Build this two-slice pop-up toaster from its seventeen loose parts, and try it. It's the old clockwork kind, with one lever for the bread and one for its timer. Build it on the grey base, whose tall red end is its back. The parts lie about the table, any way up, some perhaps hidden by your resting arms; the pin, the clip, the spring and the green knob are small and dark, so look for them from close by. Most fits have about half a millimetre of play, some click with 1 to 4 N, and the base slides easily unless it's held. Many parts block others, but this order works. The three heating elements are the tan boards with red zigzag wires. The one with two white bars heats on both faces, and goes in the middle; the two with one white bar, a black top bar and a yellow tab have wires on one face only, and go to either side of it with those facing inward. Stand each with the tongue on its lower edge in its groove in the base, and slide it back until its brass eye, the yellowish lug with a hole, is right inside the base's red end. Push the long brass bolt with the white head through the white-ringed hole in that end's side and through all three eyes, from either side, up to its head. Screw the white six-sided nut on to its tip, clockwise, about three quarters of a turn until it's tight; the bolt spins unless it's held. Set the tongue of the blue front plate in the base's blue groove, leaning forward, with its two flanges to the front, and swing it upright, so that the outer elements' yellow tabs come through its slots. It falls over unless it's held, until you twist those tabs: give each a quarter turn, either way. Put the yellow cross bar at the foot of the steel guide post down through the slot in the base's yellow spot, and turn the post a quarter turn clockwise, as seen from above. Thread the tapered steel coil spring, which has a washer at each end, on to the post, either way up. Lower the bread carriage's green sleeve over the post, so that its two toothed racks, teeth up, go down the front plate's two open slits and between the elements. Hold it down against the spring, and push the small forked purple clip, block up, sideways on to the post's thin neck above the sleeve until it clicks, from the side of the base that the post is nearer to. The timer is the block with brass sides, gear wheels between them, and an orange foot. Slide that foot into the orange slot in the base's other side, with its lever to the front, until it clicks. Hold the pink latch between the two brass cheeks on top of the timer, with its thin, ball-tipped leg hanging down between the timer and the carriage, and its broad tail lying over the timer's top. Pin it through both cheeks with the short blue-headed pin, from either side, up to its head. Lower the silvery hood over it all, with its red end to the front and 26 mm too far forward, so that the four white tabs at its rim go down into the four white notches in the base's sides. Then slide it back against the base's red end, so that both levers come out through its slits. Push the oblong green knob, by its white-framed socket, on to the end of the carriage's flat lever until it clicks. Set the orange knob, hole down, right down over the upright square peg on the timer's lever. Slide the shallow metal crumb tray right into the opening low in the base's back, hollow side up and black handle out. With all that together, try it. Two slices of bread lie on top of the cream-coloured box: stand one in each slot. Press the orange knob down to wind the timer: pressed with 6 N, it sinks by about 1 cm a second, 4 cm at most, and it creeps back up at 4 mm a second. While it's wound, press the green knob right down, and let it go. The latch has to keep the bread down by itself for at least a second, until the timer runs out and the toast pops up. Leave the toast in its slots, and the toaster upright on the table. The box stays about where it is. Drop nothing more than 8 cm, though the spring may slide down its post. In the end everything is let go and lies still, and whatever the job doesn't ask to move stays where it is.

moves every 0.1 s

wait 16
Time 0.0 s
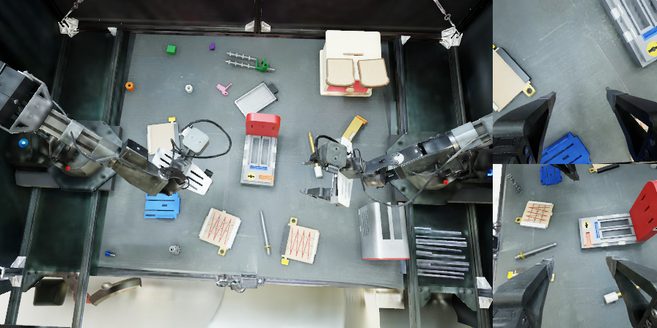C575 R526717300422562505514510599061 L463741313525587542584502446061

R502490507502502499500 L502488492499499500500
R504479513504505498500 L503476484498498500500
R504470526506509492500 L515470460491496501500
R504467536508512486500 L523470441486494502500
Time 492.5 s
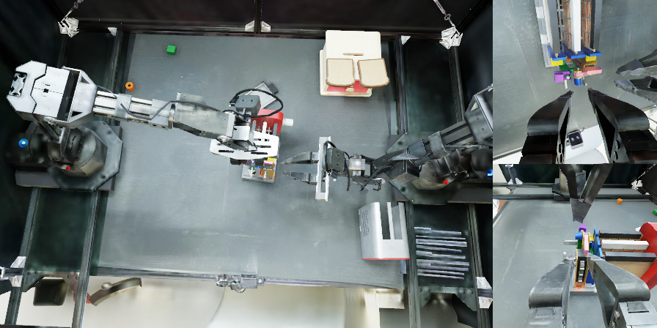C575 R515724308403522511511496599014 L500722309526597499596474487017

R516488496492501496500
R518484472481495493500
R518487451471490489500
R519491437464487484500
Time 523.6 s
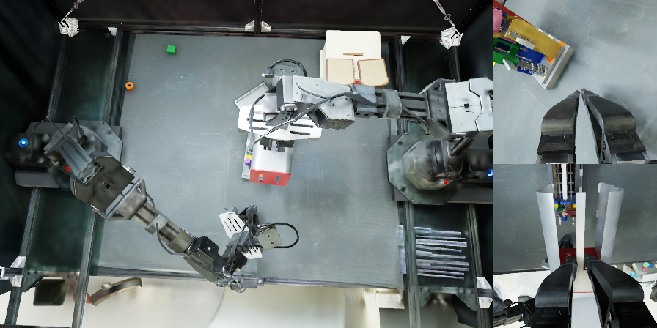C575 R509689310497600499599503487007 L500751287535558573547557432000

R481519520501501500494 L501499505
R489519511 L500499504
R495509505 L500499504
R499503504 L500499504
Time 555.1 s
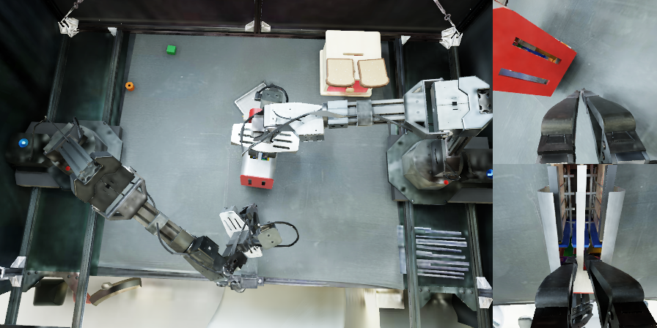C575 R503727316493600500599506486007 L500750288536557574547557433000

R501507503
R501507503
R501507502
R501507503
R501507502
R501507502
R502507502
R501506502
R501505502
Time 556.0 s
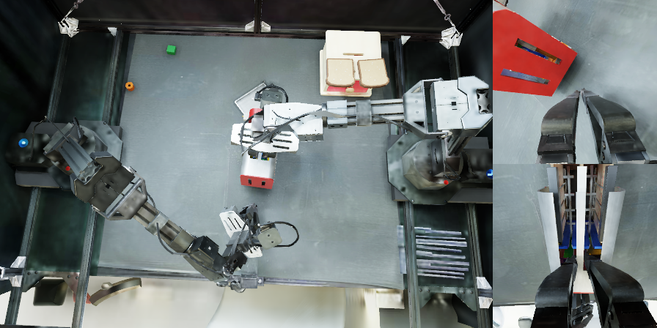C575 R503728317494600499599506485007 L500750288536557574547557433000

R501504502
R501504502
R501504502
R501504502
R501504502
R501504502
R501504502
R501504502
R501503502
R501503502
R501503501
R502503501
R501502501
R501503501
R501501501 L499499510
R500499500500500500494 L499497519500499500500
R500499499500500500514 L500498521
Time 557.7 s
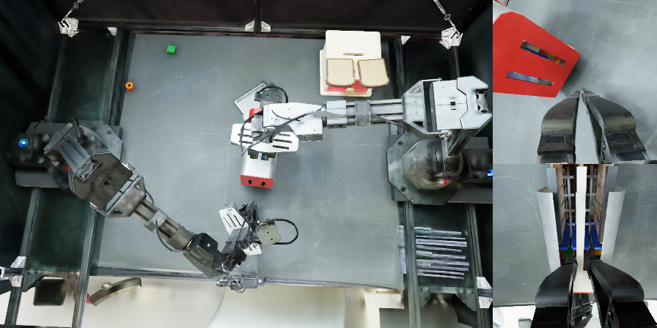C575 R503728317494600499599506485008 L500750291536558574547557433000

R500499500500500500510 L501499520
R499487500500500502507 L499501517
R498474497500499503500 L499501513
R497474495500499504500 L499501509
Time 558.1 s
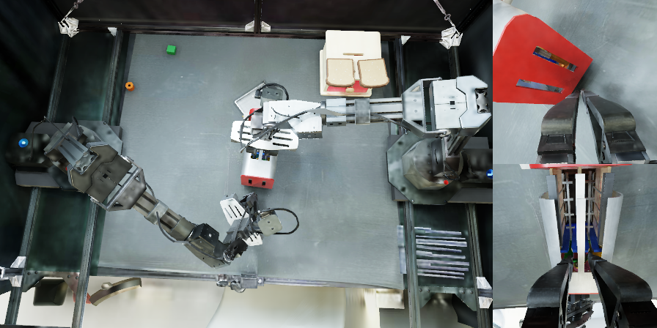C575 R503728318495600500599505484017 L500750295535558574547557433000

R497472495500499504500 L499500508
R498471495500499503500 L499500509
R500469495500499503500 L499501509
R500469495500499503500 L500501509
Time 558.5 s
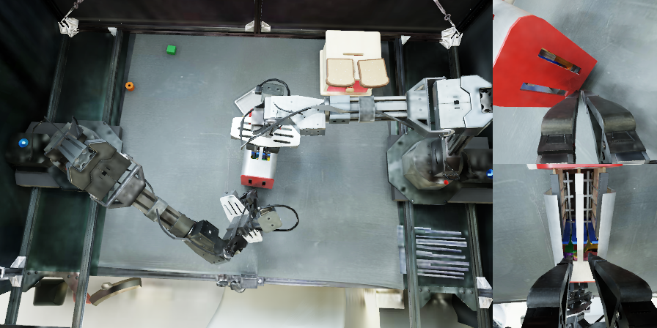C575 R503721318495600500599505484017 L500750298536558574547557433000

R499474495500499504500 L499501507
R499480495500499503500 L499501505
R498484495500499503500 L499501504
R499489495 L499501503
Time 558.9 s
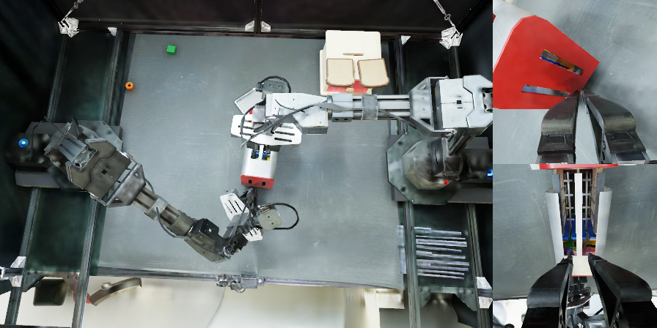C575 R504719318494600500599506484017 L500750298536558574547557433000

R500494495500499502500 L500501503
R500495495500499501500 L500501503
R502497495 L500501503
R502497495 L500502501
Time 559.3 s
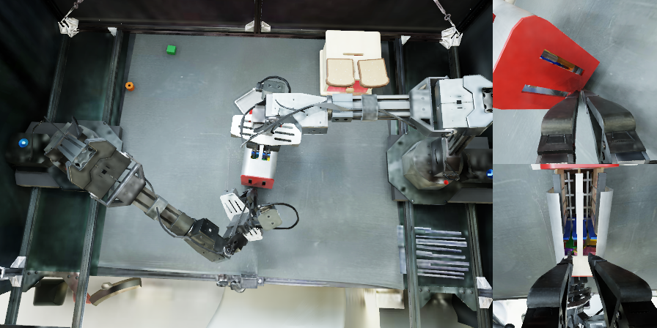C575 R503719318494600500599506484017 L500750299536558574547557433000

R501497496 L500503499500500500500
R501496495 L500504496
R501496495 L500504496500501500500
R501496495 L500503497
R500495495 L500504497
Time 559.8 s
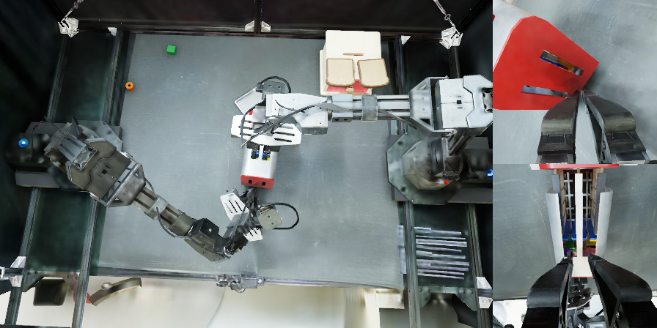C575 R504719318494600500599506484017 L500750298536558573547557432000

R501495495 L500504498
R501494496 L500504498
R501495495 L499504498
R501495494 L499504498
R501495495 L499504498
R501495495 L499504498
R501495495 L499504498
R501495495 L499504498
R501495495 L499503498
R501495495 L499503498
R501495496 L499503498
R500496496 L500503499
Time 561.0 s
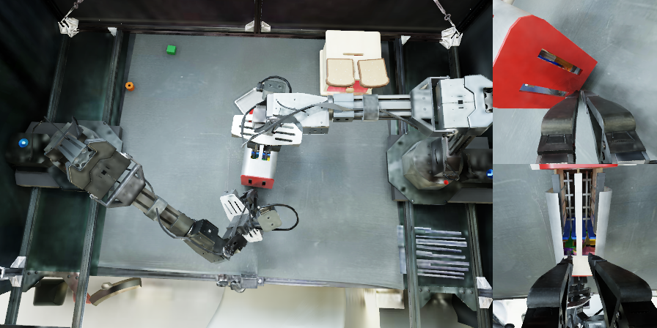C575 R504719318494600500599506484017 L500750298536558573547556432000

R500498497 L500502500
R500499497
R500499496
R500499497
R500499497 L500502501
R500498497
R500498498
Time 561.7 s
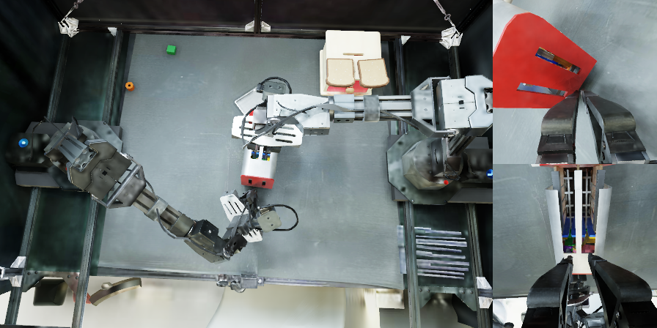C575 R504718317494600500599506485017 L500751298536557573547557432000

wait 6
L500500503
L500500506
L501499508
L500500512
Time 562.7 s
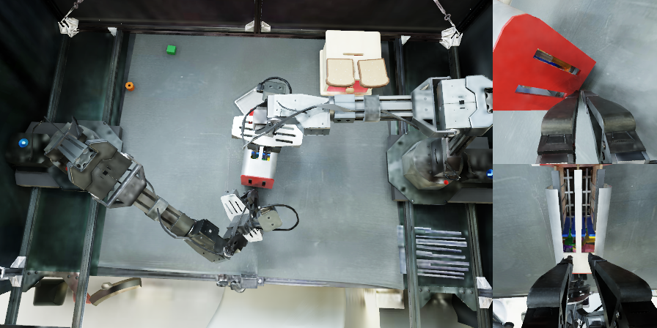C575 R504718317493600500599506485017 L501751298537557573547557432000

L500499514
L500498513
L500496512
L501495513
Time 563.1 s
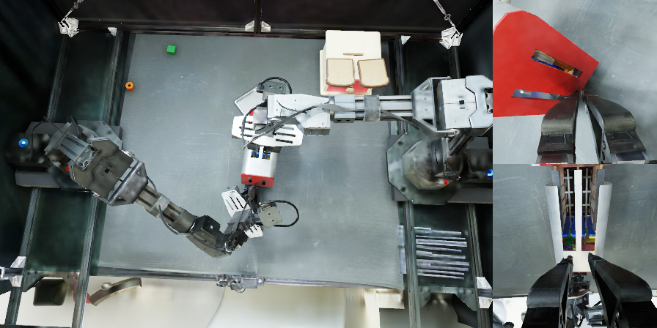C575 R504718317493600500599506485017 L501752301537557573546558432000

L501494514
L501494515
L501494515
L501493515
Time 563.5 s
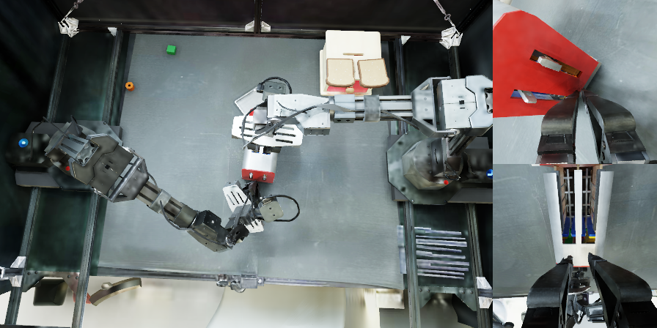C575 R504718317493600500599506485017 L501752304536557573546558432000

L500494514
L501494514
L500494511
L500493510
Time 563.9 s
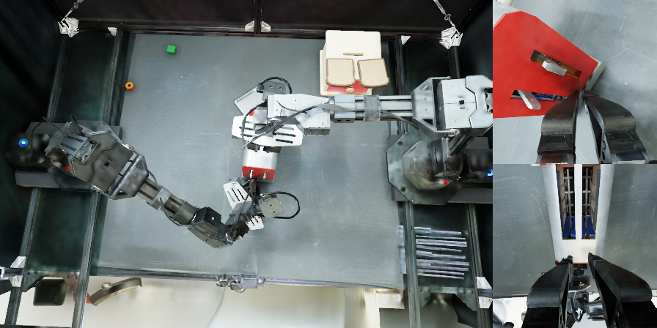C575 R504718317493600500599506485017 L502752306537558573545558432000

L500494510
L500493510
L499492503
L498490497
L498488491
L499487484
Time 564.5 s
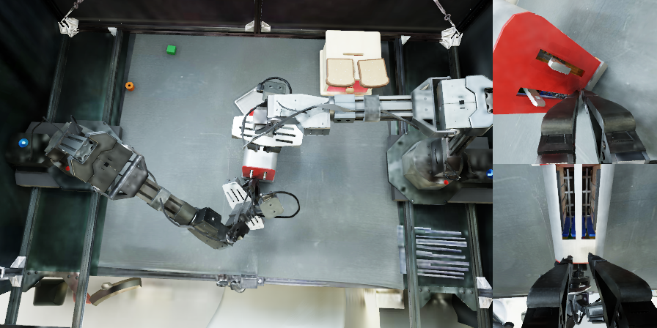C575 R504718317493600500599506485017 L501751305535557574547558433000

L499491486
L498492485
L498494486
L499494486
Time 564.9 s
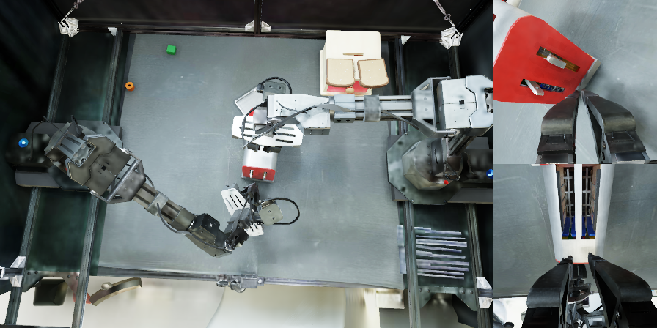C575 R504718317493600500599506485017 L500749301536557574547557433000

L499495489
L499497492
L499497493
L499498492
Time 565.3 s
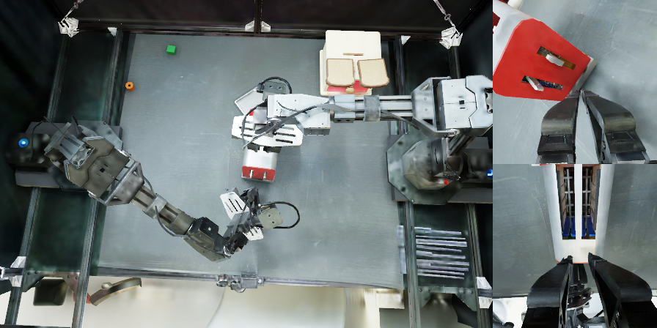C575 R504718317493600500599506485017 L500747299536557574548557433000

L498499492
L498499491
L498499492
L499499493
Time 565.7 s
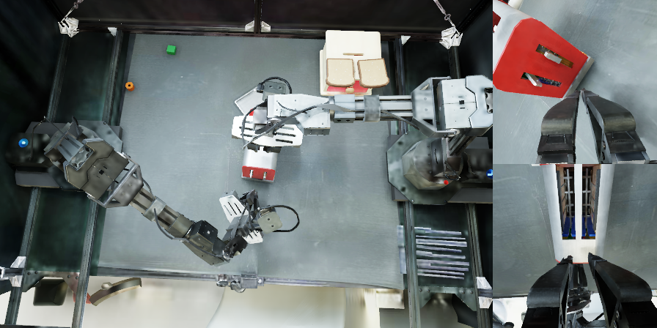C575 R504718317493600500599506485017 L500747297536557574548557433000

L499500495
L499501497
L499501498
L499501497
L499501497
L499501498
L499501498
L499501498
L499501497
L499501497
L499500498
L500501498
R504487500500494500500 L495489492
R508473500500487500500 L490476486
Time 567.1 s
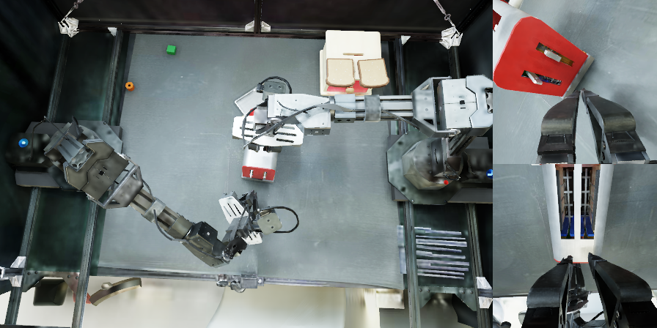C575 R504718317494600500599506487017 L499747296535557574547557433000

R519463500502473501500 L473463485
R528460500503462502500 L459453486
R535466501504455502500 L451462511500504507500
R540474502504453501500 L450475535502507515500
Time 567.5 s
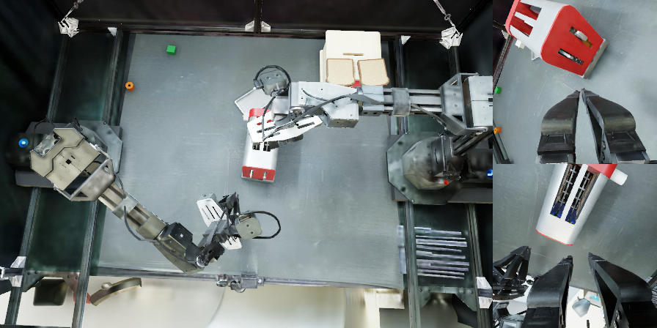C575 R513705317493600499595507530017 L488735293536558573544559432000

R542482502504452500500 L461487560502511525540
R542486502504452500500 L470494572502513532540
R540491502504454501500 L476499576501515534534
R538495502504456501500 L477501572500517533514
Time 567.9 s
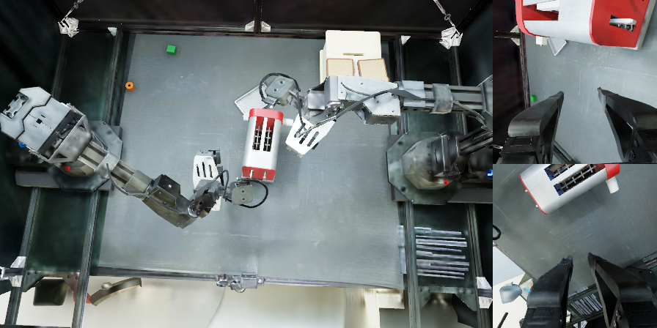C575 R529698316492600500553505585017 L476731318524566571500573431042

R533499502504461500500 L477503566498519531500
R529501502504465500500 L476503562497520530500
R523503501503472499500 L475505558496520529500
R519504501502477499500 L474505556495520527500
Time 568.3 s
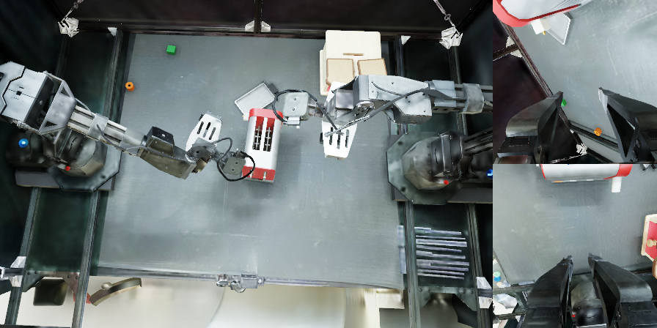C575 R538696317490600500517501599017 L470731338516574566459565436043

R511505501501486499500 L471507553495521525500
R504505500500494499500 L470508551494522524500
R500505500 L469509548494523522500
R499505500 L468510547494523520500
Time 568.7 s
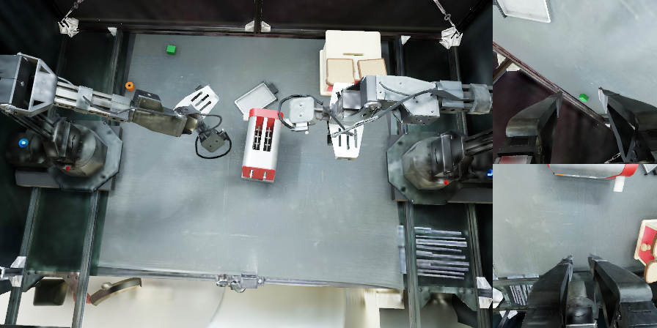C575 R541697317490600500505500600017 L461733359509581558421541455043

R499504500 L468511545494523518500
R498504500 L467513544494523517500
R498504500 L467514544495523516500
R499504500 L466514545496522514500
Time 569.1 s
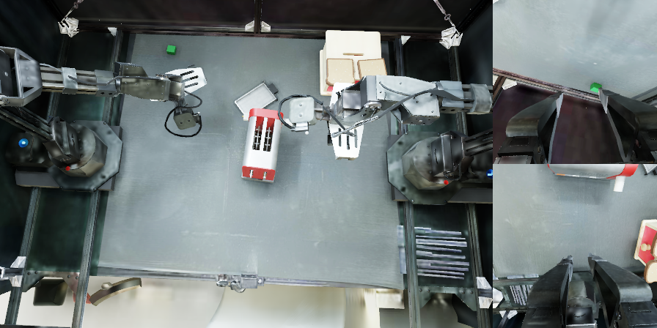C575 R541697317490600500505500600017 L451735377507585552403519483043

R498504500 L465516548497521513500
R498504500 L465517550498521511500
R498504500 L467520547499517509500
R498504500 L469525543500514508500
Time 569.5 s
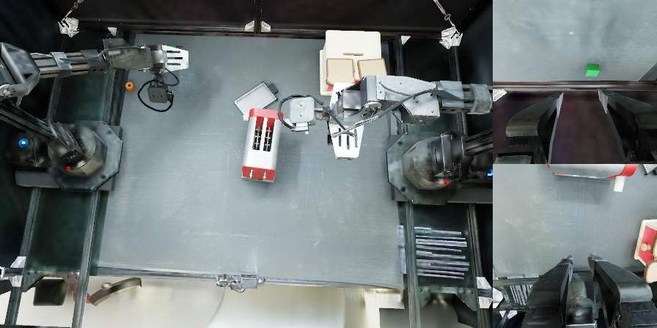C575 R541697317490600500505500600017 L440739396509586551400505508043

R498504500 L477529532499511507500
R499505500 L483532525499508505500
R499503500 L490529515498504503500
R500503501 L494527509498503502500
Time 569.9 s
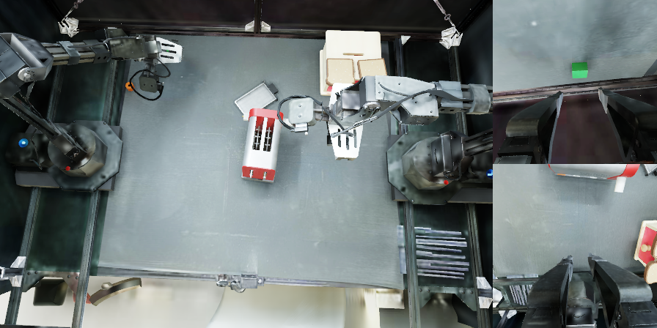C575 R541697317490600500505500600017 L435747405509585551401499517043

R500503501 L496519502497501501500
R500503501 L497512499
R500502501 L498507498
R500502501 L499507498
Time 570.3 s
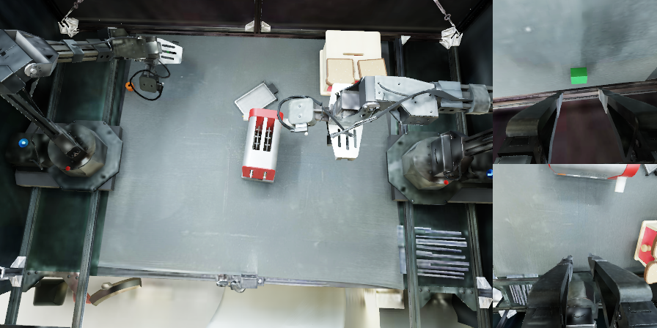C575 R541697317491600500504500600017 L435749406509586550402499518043

R499502501 L499506498
R499502501 L499506498
L499505498
L499505498
L498505499
L499506498
L499505498
L499505498
L498505499
L499505498
L499507500
L499508501500499500500
L499510502
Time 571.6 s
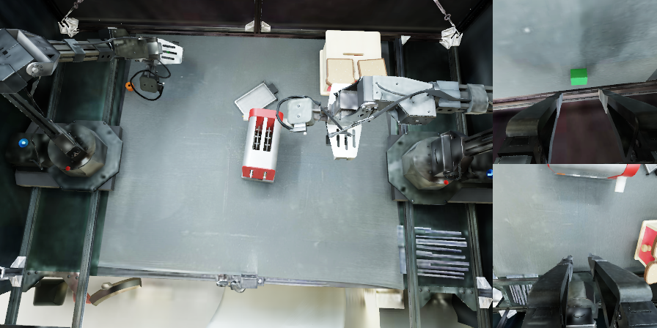C575 R540698317491600500505501600017 L435750407508586551402499518043

L499511502
L499511501
L499511501
L498510502
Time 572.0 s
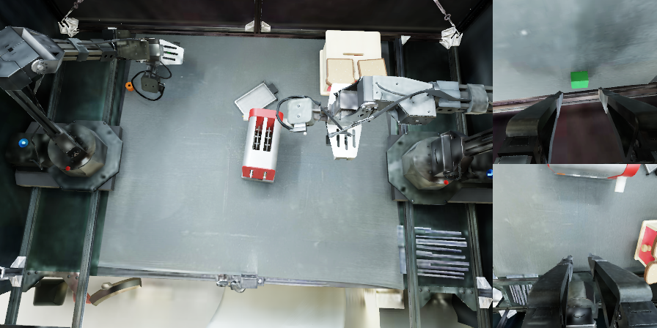C575 R540698317491600500505501600017 L435752408508585551402498519043

L499510502
L498508500
L498507499
L498506499
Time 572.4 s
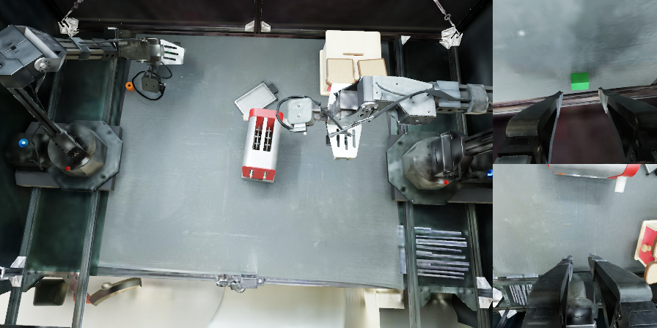C575 R540698317491600500505501600017 L435753408508585551402498519043

L498506499
L498505498
L498505498
L498505498
L498505498
L498505498
L498505499
L499504499
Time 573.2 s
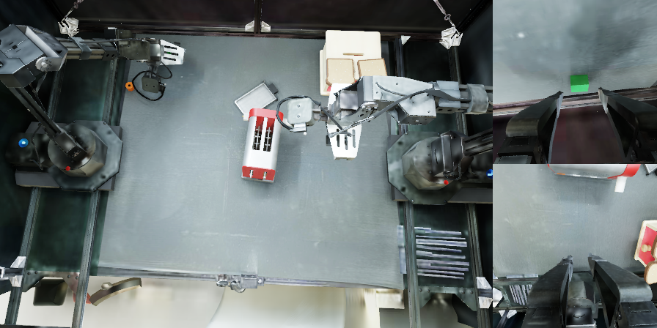C575 R540698317491600500505501600017 L435753408508586551402499518043

L499503499
hold
hold
L499502499
L499502499
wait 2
L499502500
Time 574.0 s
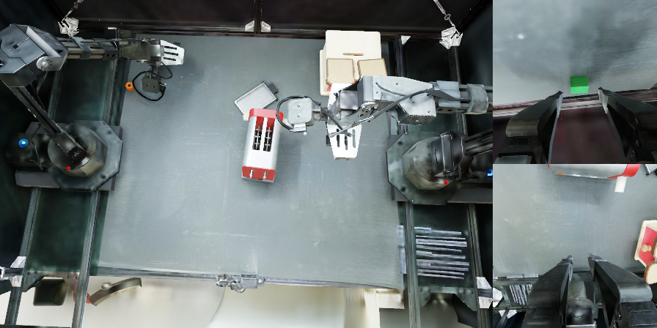C575 R540698317491600500505501600017 L435754408508586550402499518043

L500504501
L500505502
L501505503
L502505505
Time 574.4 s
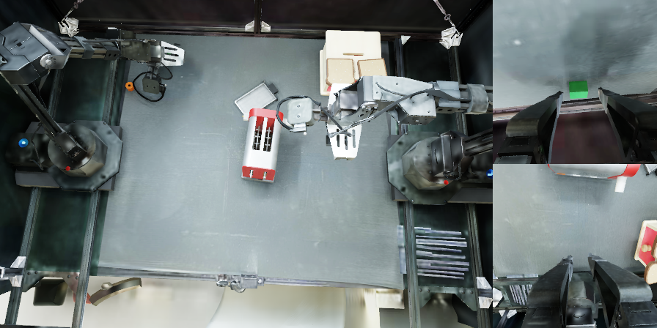C575 R540698317491600500505501600017 L435756408508586550402499517043

L503504505
L503501505
L503501504
L503502505
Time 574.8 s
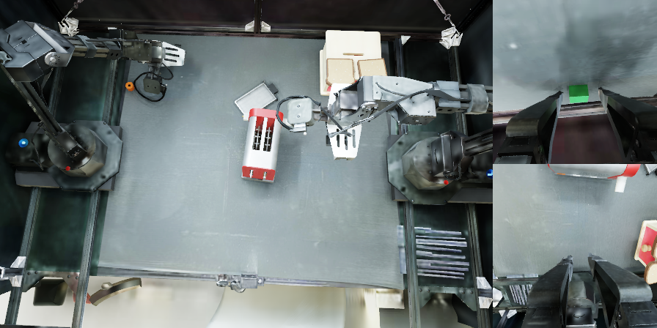C575 R540698317491600500505501600017 L435758409508586550402499517043

L502502505
L502501505
L503500504
L502500504
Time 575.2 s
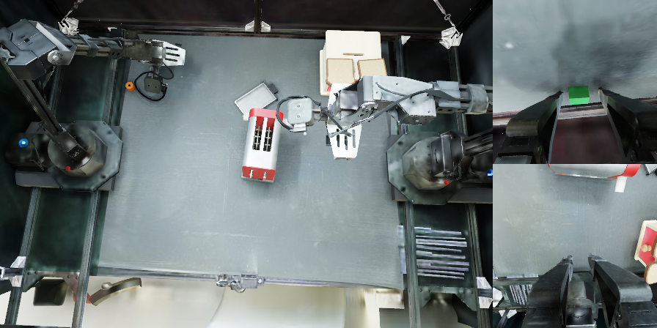C575 R540698317491600500505501600017 L435759410508586550402499518043

L502500502
L502500502
hold
hold
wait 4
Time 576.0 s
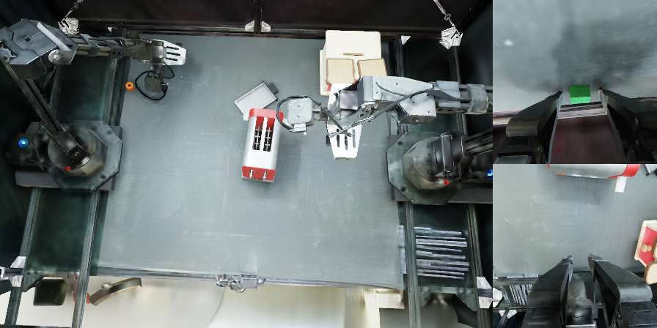C575 R540698317491600500505501600017 L436759411508586550402499518043

hold
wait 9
L500500499500501500460
L500500499500501500460
L500500499500500500471
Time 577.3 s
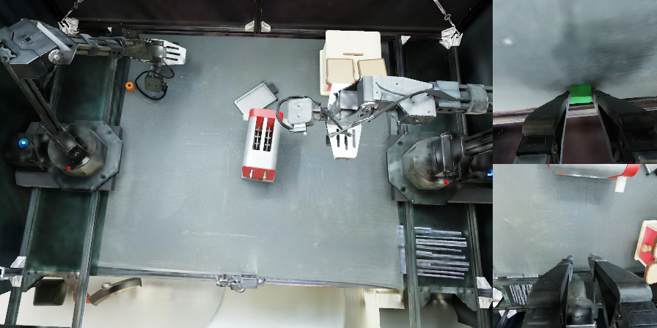C575 R540698317491600500505501600017 L436758411508586550402499518023

L499500499499500500478
L499500499499500500478
L500500499500500500478
L499500499
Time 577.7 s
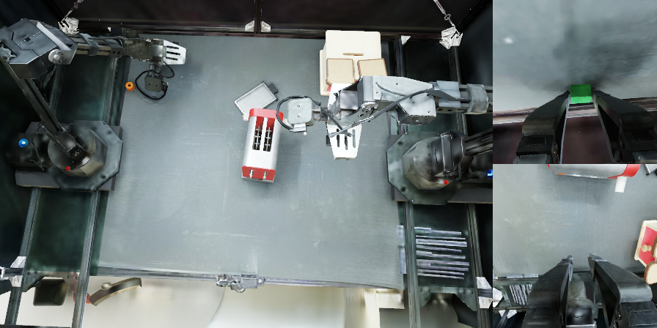C575 R540698317491600500505501600017 L436758411508586550402499518023

hold
L499500498
L499500498
L499500498
L499500498
L499500498
L499500498
hold
hold
L499500498
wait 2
L500486500
